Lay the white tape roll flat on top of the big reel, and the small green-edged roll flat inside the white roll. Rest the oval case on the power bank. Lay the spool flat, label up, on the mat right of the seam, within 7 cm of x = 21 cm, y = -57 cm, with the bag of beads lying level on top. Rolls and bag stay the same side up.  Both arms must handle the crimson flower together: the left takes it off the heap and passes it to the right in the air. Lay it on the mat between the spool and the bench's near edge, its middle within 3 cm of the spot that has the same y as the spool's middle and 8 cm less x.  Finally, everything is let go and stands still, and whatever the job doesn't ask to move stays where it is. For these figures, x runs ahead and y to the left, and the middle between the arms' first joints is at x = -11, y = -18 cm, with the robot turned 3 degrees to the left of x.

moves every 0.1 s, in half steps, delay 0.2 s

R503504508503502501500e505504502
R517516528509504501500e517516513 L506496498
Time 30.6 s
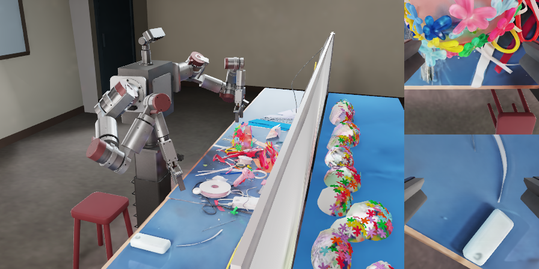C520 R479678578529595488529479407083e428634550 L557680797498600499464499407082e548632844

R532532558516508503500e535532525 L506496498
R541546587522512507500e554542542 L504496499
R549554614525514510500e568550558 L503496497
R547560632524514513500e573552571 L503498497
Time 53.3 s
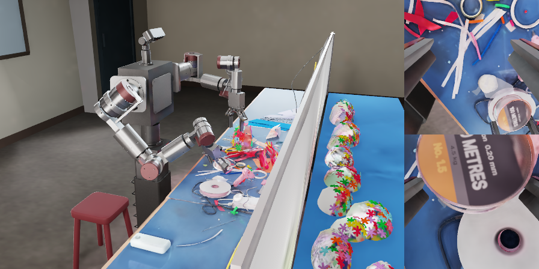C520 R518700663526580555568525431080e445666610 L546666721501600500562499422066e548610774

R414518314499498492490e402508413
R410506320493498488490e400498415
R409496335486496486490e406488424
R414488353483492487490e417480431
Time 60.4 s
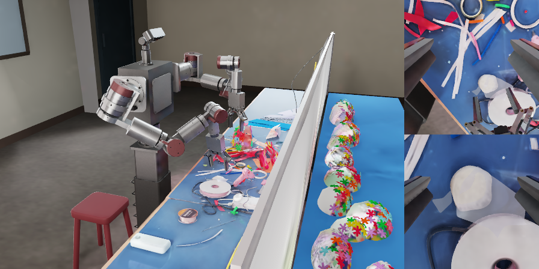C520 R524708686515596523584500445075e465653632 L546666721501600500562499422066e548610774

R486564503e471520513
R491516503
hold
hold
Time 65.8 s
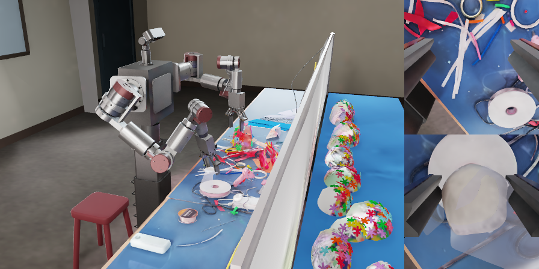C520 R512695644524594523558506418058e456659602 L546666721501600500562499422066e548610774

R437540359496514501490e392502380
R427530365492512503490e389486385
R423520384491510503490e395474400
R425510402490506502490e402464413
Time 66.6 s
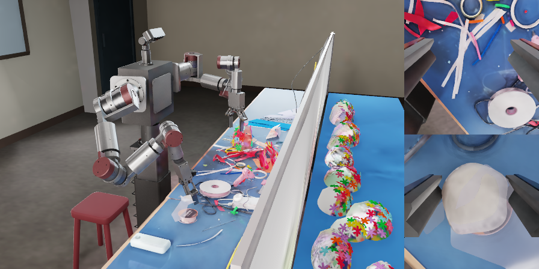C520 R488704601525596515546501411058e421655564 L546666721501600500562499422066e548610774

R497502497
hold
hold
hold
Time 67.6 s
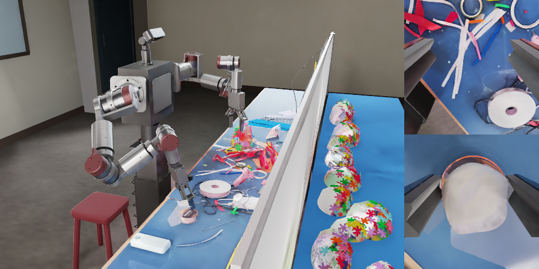C520 R486709599526596514546500411058e414653562 L546666721501600500562499422066e548610774

R496526501
R496518501
R498514501
R500508500500500500521
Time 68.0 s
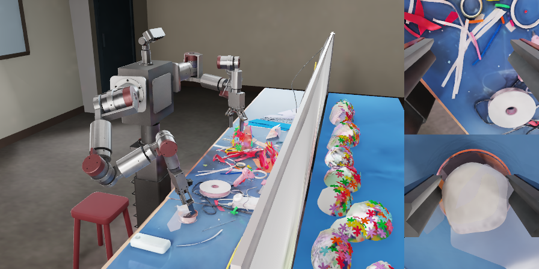C520 R486713599526596513545500411058e411654563 L546666721501600500562499422066e548610774

R500502500500500500521
R500500500500498500517
hold
hold
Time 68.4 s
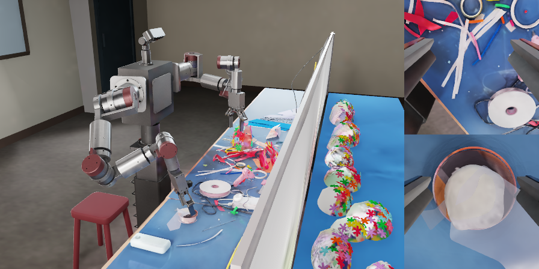C520 R486714599526596513545500411077e411654563 L546666721501600500562499422066e548610774

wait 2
R500454500
R500406500
R519396529512506504500
R532408563525512510500
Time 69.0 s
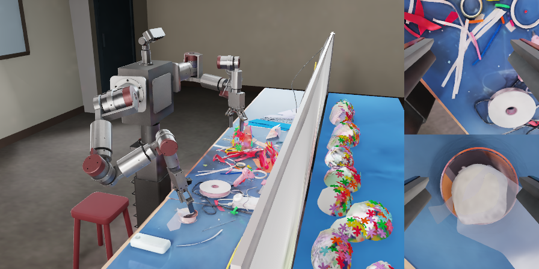C520 R485703600524596515544503410077e420654564 L546666721501600500562499422066e548610774

R540410579531512510500
R538412580531510510500
R524448547519504506500e556482507
R512482515e514486491
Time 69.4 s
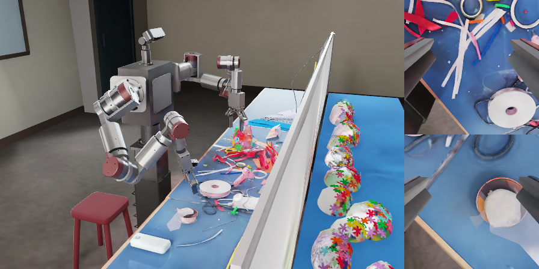C520 R491687614518593532535525410077e436652566 L546666721501600500562499422066e548610774

R503496497
hold
hold
hold
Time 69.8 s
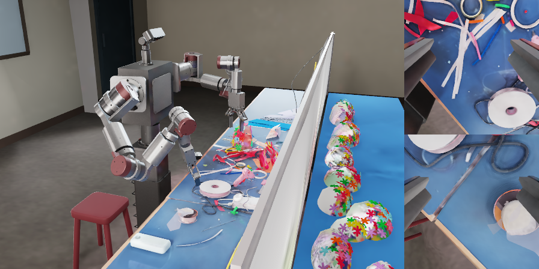C520 R492685615518592534535526410077e440651567 L546666721501600500562499422066e549611776

L505504507e505504507
L514514527498502505500e516518532
L526528559495504508500e531536567
L536542591495506508500e537552601
L540550620496506508500e534558626
L538552642498506505500e524558647
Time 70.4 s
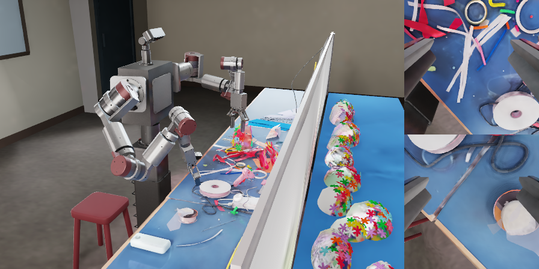C520 R492685615518592534535526410077e440651567 L550671731497600497559499419066e552616788

L533552658498506501500e510552660
L522544664501506497500e495540660
L511536662505506496500e483524649
L502528644509506495500e476510626
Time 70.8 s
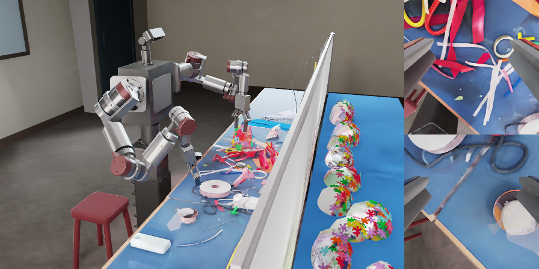C520 R492685615518592534535526410077e440651567 L556680761496600495553498416066e555626816

L497516614509506495500e477502598
L499508571505504496500e484498559
L498504530e492500524
L499502509
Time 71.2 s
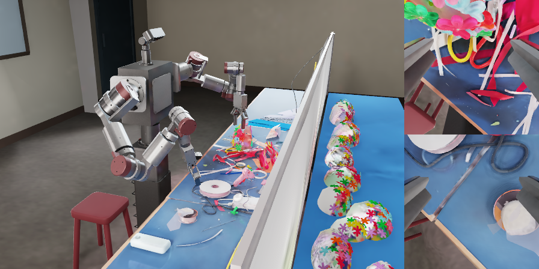C520 R492685615518592534535526410077e440651567 L556684784499600500549500413066e552628836

hold
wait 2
L500524500500496500500e493510505
L502566506500488500500e478528521
L502576510503488501500e474530527
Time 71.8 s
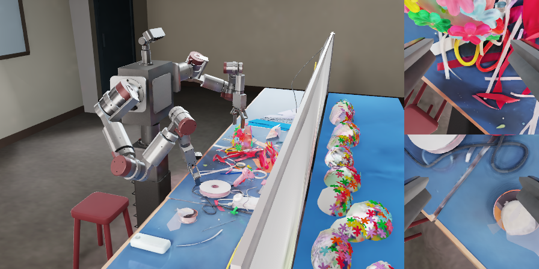C520 R492685615518592534535526410077e440651567 L556686785500600499550500413066e550629840

L497544510503494501500e486516514
L497512503
hold
hold
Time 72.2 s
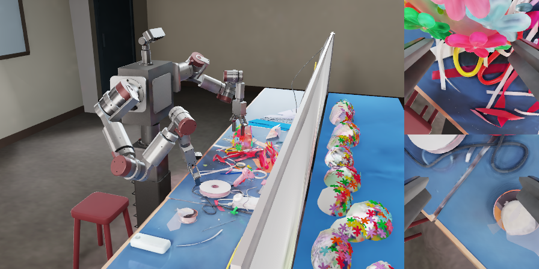C520 R492685615518592534535526410077e440651567 L556696787499600501554501416066e547633843

hold
L503498501500500500460
L500498500500500500460
L500500500500500500473
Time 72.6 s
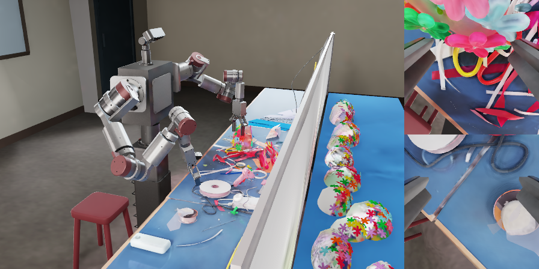C520 R492685615518592534535526410077e440651567 L556696786499600500554501416048e547633843

L500500500500500500487
L500500500500500500487
L500500500500500500487
L486470492
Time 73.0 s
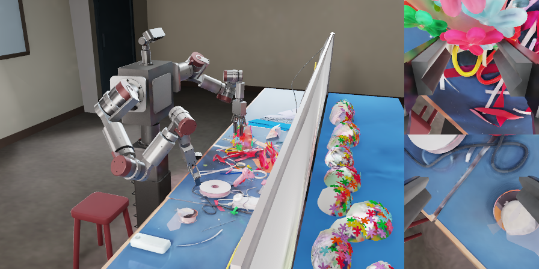C520 R492685615518592534535526410077e440651567 L556696786499600500554501416041e548632841

L472438483
L473420450495516493490
L477416427490530485490
L488448451491520488490
L498484484497506497490e508482493
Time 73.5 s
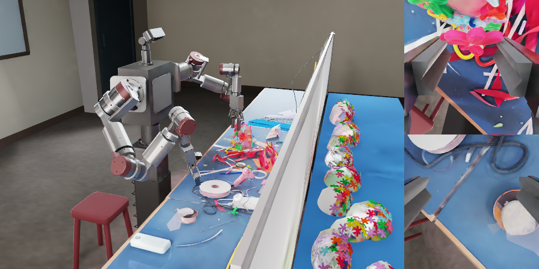C520 R492685615518592534535526410077e440651567 L550681778503600497547496412041e552629835

Le504488505
hold
hold
hold
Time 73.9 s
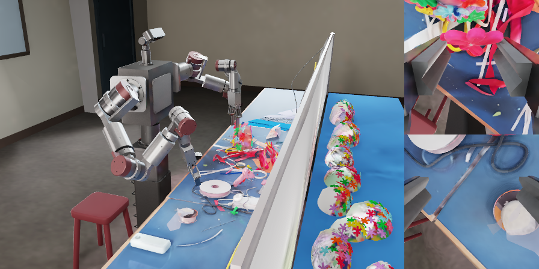C520 R492685615518592534535526410077e440651567 L550679777505600496544495410041e554627830

L500502494500502500490e501500497
L501504474496508500490e502500493
L504506447490516497490e501500487
L505508421485522495490e502500478
L505508398482528492490e504500471
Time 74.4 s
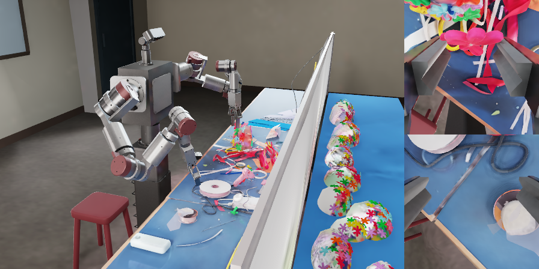C520 R492685615518592534535526410077e440651567 L551680769506599491537490407041e555627828

L504506377479536489490e504500464
L503502364475542484490e503502461
L503498352473548480490e502502459
L497492341474552476490e502500452
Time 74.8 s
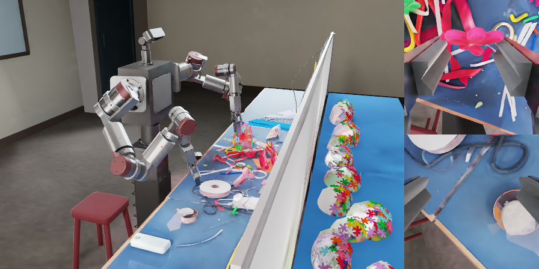C520 R492685615518592534535526410077e440651567 L552682747510596475512474404041e555627822

L490484333471556468490e500500449
L477476334470562464490e497500452
L463472337470564460490e496500448
L449466344471564457490e495500446
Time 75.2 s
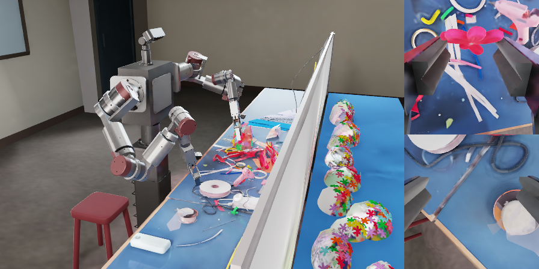C520 R492685615518592534535526410077e440651567 L550679712514586451463458417041e555627812

L434462356473566455490e493498447
L422460369474564454490e492498450
L412464388474562454490e491498452
L403466406475558456490e491498459
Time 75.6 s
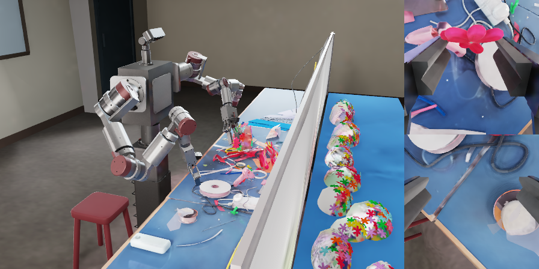C520 R492685615518592534535526410077e440651567 L537672682510569428417466455041e554627803

L405472427479552461490e490498461
L408476442483546466490e489498466
L421484459485536471490e492498473
L439488474488528479490e493498481
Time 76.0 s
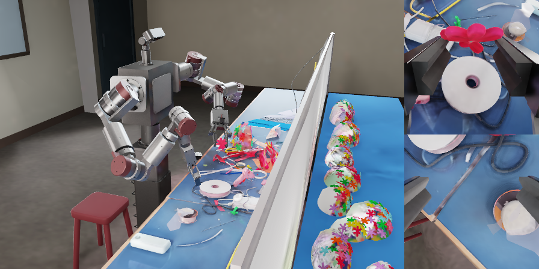C520 R492685615518592534535526410077e440651567 L518666665497556417401490496041e552627795

L465494485493516488490e497500491
L487498494499504496490e499500496
hold
hold
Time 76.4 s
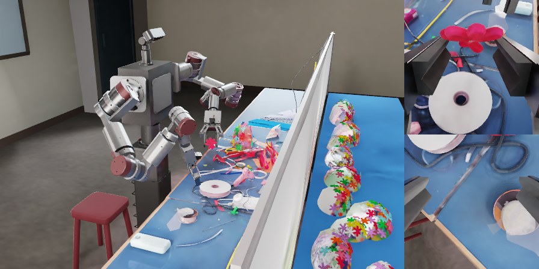C520 R492685615518592534535526410077e440651567 L509664661492551415400500510041e551627792

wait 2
R510492520509504501500e508504510
R535464570532514505500e533510531
R560426627558520513500e560512559
R569392658572520522500e576510579
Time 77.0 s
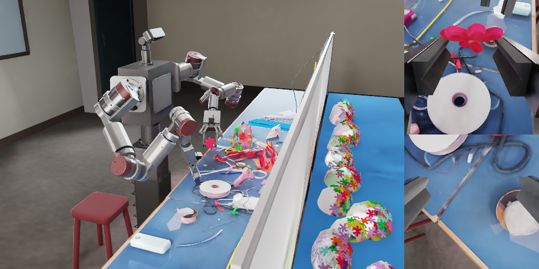C520 R496680624517587546526541413077e446652573 L509664661491551414400500510041e551627791

R562374663577516529500e579502588
R544384635564508528500e561498578
R523420590541502519500e539496554
R507468536515500505500e515498524
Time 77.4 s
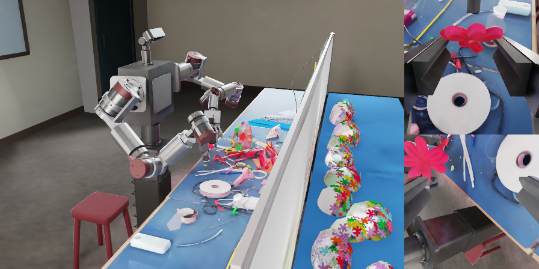C520 R508658653510559580505580440077e456653584 L509664661491551414400500510041e551627791

R503492508
hold
hold
hold
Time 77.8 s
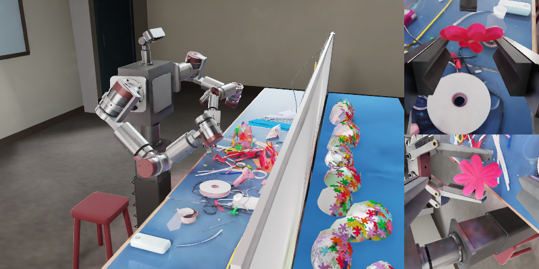C520 R509655656510555583504583444077e458653590 L509664661491551414400500510041e551627791

R504516518e495510510
R511546547e488526530
R509552552e483528534
R500528530e490516519
R499506509
hold
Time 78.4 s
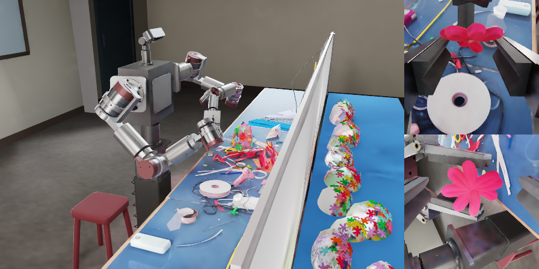C520 R510662664509556583503583444077e457656593 L509664661491551414400500510041e551627791

hold
hold
R500502500500500500460
R500502500500500500460
R500500500500500500462
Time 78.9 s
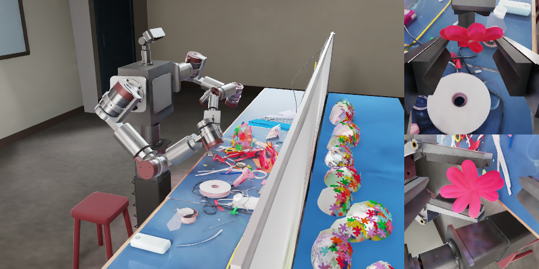C520 R510662664509555583503583444058e457656594 L509664661492551415400500510041e551627791

R500500500500500500481
R500500500500500500487
R500500500500500500487
R500500500500500500487
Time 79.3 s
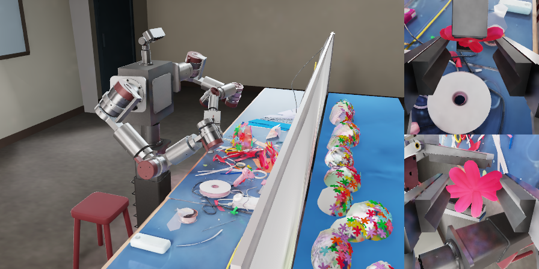C520 R510662664510555583504583444043e457656594 L509665661492552415400500510041e551627791

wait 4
L500500500500502500524
L500500500500500500524
L502500499500500500517
hold
hold
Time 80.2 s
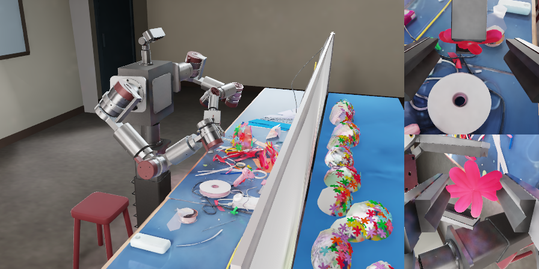C520 R510662664510555583504583444043e457656594 L509664661491551415401500510062e551626791

hold
hold
L503466531
L506434564
L509424559
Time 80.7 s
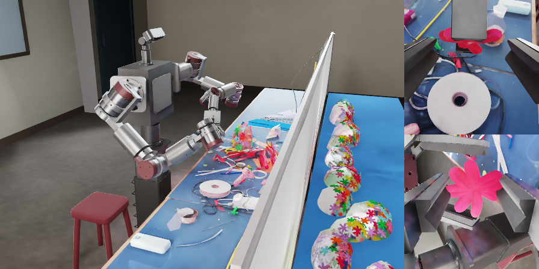C520 R510662664510555583504583444043e457656594 L508660665490551415401499511062e553623794

L512428545
L510458522
L506488504
hold
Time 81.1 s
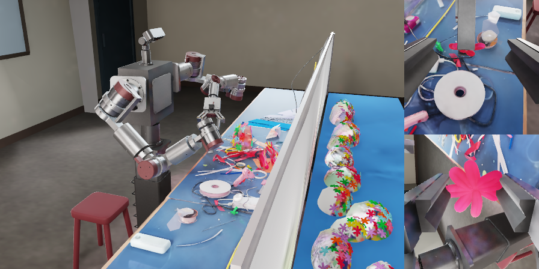C520 R510662664510555583504583444043e457656594 L509647672490550414401501512062e556616798

hold
R495510493496500501490e498500494
R483534477482502504490e492498477
R465564451466506506490e483496459
R448592423452508509490e471494440
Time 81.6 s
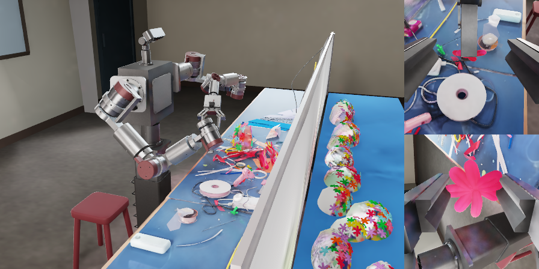C520 R508667661510562578501578437043e455656589 L509647673490550414401501512062e557615799

R430612398441512513490e465490428
R416618376435512514490e458484420
R401614360435512514490e451480418
R393602356437512513490e446478424
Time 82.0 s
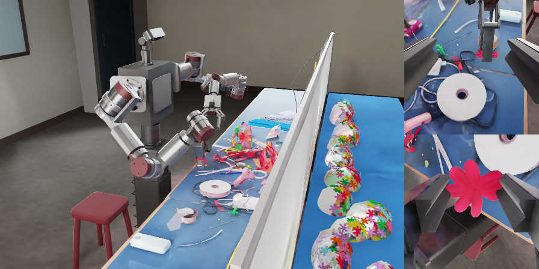C520 R495686643508587550491550414043e449654579 L509647673490550414401501512062e557615799

R392586357443510513490e446474430
R400564373452508509490e451474441
R418542400462508508490e460478455
R449522438479504506490e478486474
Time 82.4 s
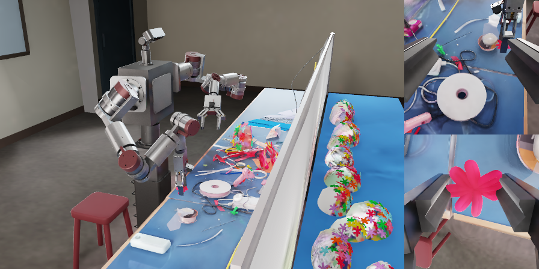C520 R473705615502599510480510403043e440650565 L509647673490550414401501512062e557615799

R482508475492500503490e490494489
R495502493
hold
hold
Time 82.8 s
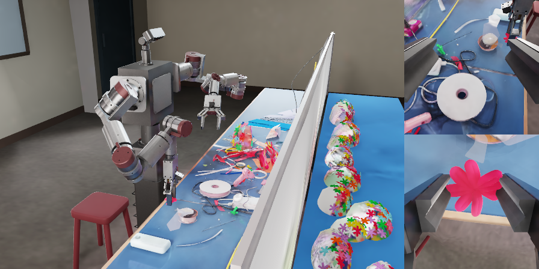C520 R466708607499600500478500402043e436648561 L509647673490550414401501512062e557615799

hold
R500512500
R500524500
R500528500
R498528501
R497530499
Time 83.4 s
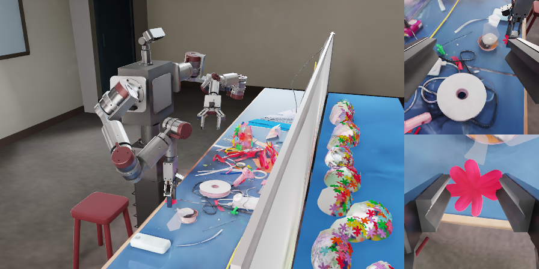C520 R467712607500600500478500402042e434649561 L509647673490550414401501512062e557615799

R499530498
R499528498
R498522501
R498516501
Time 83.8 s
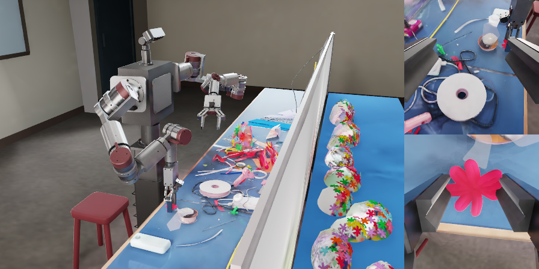C520 R467718607500600500478500402042e431650560 L509647673490550414401501512062e557615799

R498512501
R497508499500500500530
R500502500500500500530
R500500500500500500522
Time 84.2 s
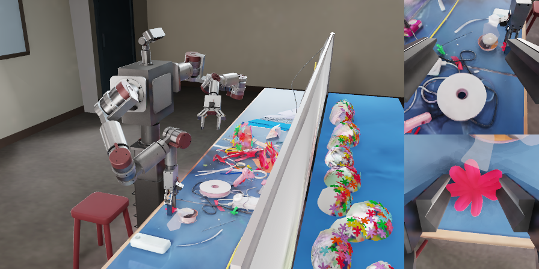C520 R466720607500600500478500403057e430650560 L509647673491550414401501512062e557615799

R500500500500500500505
hold
hold
hold
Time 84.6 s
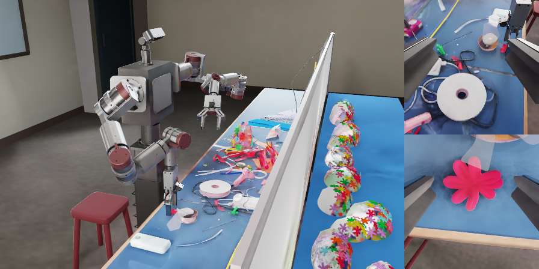C520 R466719607499600500478500403070e432649560 L509647673491550414401501512062e557615799

R500454500
R500406500
R525400476501500497513
R546408451501498497513
R551410441499502498509
R551410441e539436473
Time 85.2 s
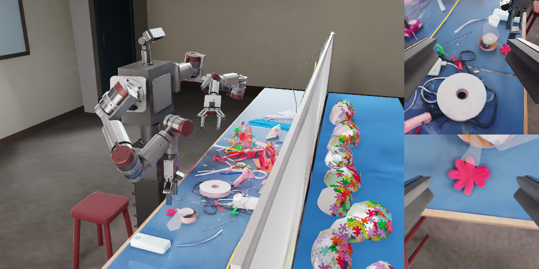C520 R470702603499600500478500402081e438644559 L509647673491550414401501512062e557615799

R531448467e520456480
R514480486
hold
hold
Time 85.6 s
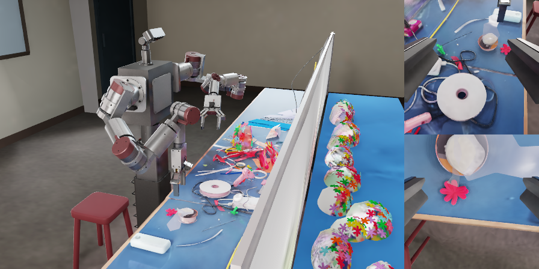C520 R476690595500600500477500403082e443637555 L509647673491551414401501512062e557615799

hold
L512508498502498499500e499504503
L547530495508494497500e500510504
L592562494513488495500e499514509
L628590500520482497500e498520511
L654612511526480497500e497524514
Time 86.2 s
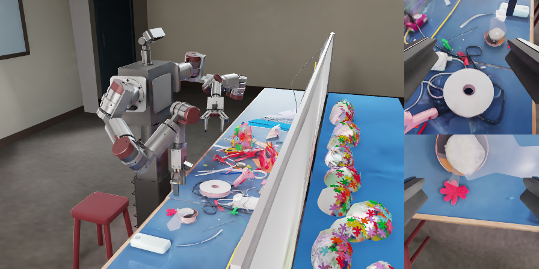C520 R476690595500600500477500403082e443636555 L520654672496555417400503506062e557617800

L663630531530478500500e495528515
L662638553529478504500e494530519
L650636570528480507500e494528519
L637632583527480509500e494528517
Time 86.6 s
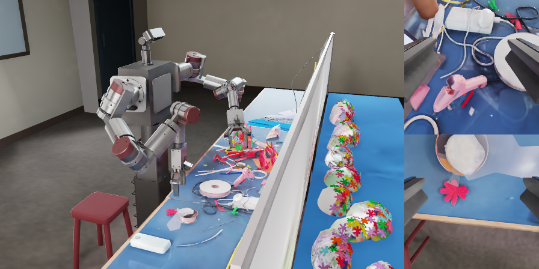C520 R476690595500600500477500403082e443636555 L554680678509571431400506493062e556622803

L613618586523482511500e493524515
L587598581517486511500e495520515
L560574565512490508500e496516512
L532542539507492506500e496510506
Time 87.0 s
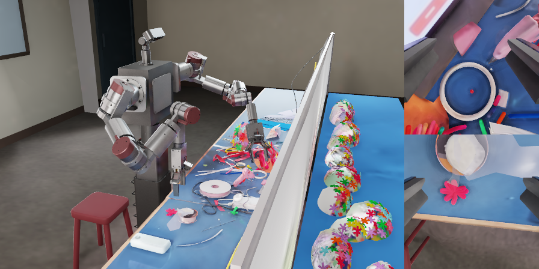C520 R476690595500600500477500403082e443636555 L579704695511583445401502483062e555627806

L512516515e498504501
L503502501
hold
hold
